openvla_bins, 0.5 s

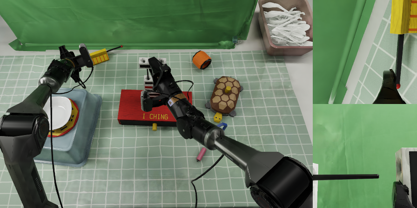R -11 -118 705, -46 -79 41, 0 -46 -89, 26. L -336 -174 953, -11 -31 94, 32 89 33, 30. Camera 848, -2 -45 -89

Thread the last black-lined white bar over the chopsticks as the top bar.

130 128 130 131 130 127 0 128 130 133 127 125 130 73
